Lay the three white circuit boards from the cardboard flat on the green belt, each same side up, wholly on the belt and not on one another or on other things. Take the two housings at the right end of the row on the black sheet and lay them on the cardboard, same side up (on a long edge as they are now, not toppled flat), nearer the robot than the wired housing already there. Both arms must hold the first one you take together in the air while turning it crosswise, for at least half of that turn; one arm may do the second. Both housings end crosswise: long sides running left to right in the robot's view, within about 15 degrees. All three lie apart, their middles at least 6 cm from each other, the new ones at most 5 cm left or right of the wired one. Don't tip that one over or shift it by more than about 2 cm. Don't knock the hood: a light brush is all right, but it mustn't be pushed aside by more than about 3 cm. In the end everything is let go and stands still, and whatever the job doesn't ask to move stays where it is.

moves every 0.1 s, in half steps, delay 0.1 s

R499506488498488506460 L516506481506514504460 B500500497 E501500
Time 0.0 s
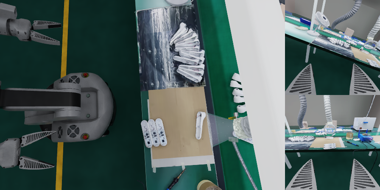C579 R412665228593537507507501400119e249626237 L399671359592539508522469407119e241625330 E500533

R498512476493474511460 L533512464511530511460
R502512474493468513460 L544508453513538511466e549586616
R504510478493468513469 L548502448513538509491e565584623
R504512476493470513477 L544504449515538509500
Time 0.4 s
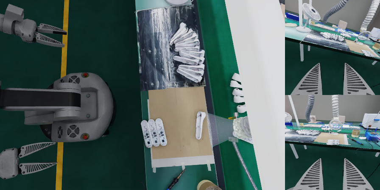C579 R411668223587545521524498403058e255635227 L404674353589546494506476403069e247636343 E500533

R504512476493468513495e564540377 L542504449513538509500
R504512474493468515500e564520369 L536504451513538509500
R502514474491468515500 L534508454515536511500
R502514472491468513500 L530508456515536511500
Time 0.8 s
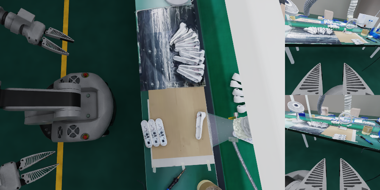C579 R410671218577554534542497410042e266642207 L410676344582553478485484403066e262648362 E500533

R502514470493468515500 L528506456515538511500e610484635
R504512470493468513500 L522508456515538511500e602442654
R504510470491468513500 L519516467519538512500e613420651
R502512468491468513500 L518516469521540512500e622414628
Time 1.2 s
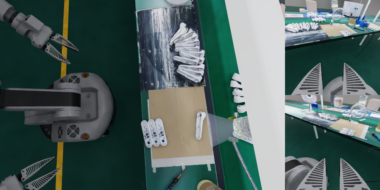C579 R410674212561564547562499421042e278639186 L414678333570561463462488408066e282648384 E500533

R503512466489468513500 L518512471521536512500
R506506476491480507500 L515510463521532510500
R507498489496492502500e512468473 L513512459525528510500
R504498496e497474486 L510510455527524510500e653404540
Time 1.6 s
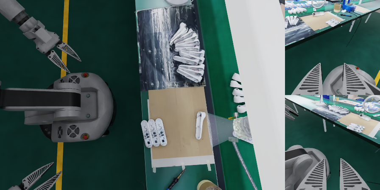C579 R409676207545571554576501435042e289632173 L414683323552572455440494420066e307633404 E500533

R498504500 L517502463528522506500e659408519
L521492466526520502500
L517488457524520502500
L508488448524522504500e643440461
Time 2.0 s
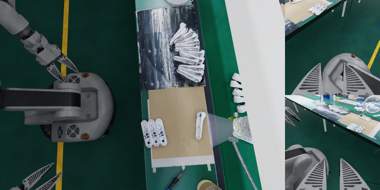C579 R410676207545571554576501435042e289629171 L410689311535585460426498432066e337619408 E500533

Re493482491 L508486448522522504500e636434451
Re493478491 L508482446518520501500
R498504500 L495488441518520503500
L483496438518520505500
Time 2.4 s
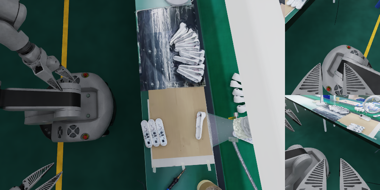C579 R410676207545571554576501436042e289627170 L405692300522593469416502445066e363609398 E500533

L487494441518518503500
L485494439518520503500
L483496438518520505500
L479498440515518507500
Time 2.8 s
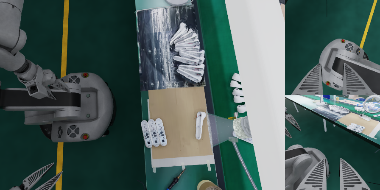C579 R410676207545571554576501435042e289626170 L397695288511598481408503460066e383594378 E500533

Re494486496 L480502448514516505500
Re494486496 L481502458512514505500e527444414
R498502500 L488500477506508502500e514444447
L504496478504506498500
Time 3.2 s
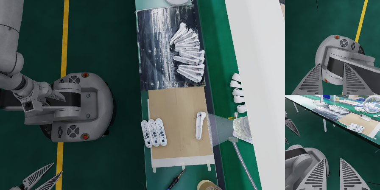C579 R410676207545571554576501436042e289625169 L391696280504599489405500469066e391586361 E500533

L497500482506506500500
L491504481506508502500
L489502485504506502500e501458456
L491502489504504502500e499448460
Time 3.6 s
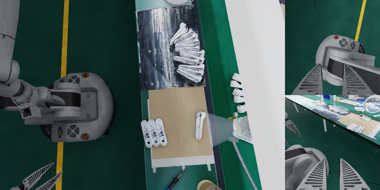C579 R410676207545571554576501436042e289624169 L390697276502600493404500473066e392580352 E500533

L507494487502504498500
L505498488502504498500
L499504492504504500500e497468466
Re494490498 L496504494e493458461
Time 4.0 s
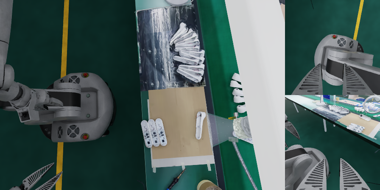C579 R410676207545571554576501435042e288624169 L388697274500600495403499476066e392574346 E500533

Re494490498 L509496491
R498504500 L508496495
L506500498
L504500498
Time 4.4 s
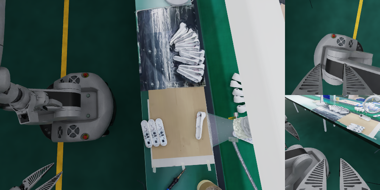C579 R410676207545571554576500435042e288623168 L388697273501600496403500477066e391569342 E500533

L504500500
L504500500
L504502500
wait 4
B505499500
B510498500
B514497500
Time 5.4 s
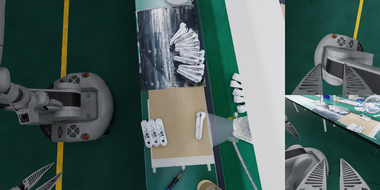C579 R410676207545571554576500435042e289623168 L388697273501600496403500477066e391569342 E500533

B518497500
B520496500
B521496500
B522496500
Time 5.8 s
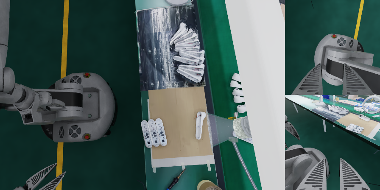C579 R414676207545571554576501435042e292623168 L392697273501600496403500477066e395569342 E500533

B522496500
B522496500
B522495500
B522495500
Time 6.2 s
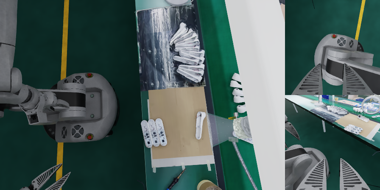C579 R419676206545571554576501435042e297623168 L397697273501600496403500477066e400569341 E500533

B522495500
B522495500
B522496500
B522496500
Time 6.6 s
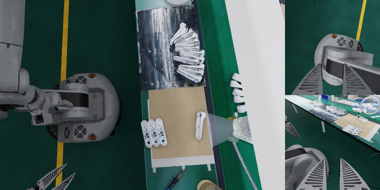C579 R424676206545571554576501435042e302623168 L402697272501600496403500477066e405569341 E500533

B522496500
B522496500
B522495500
B522495500
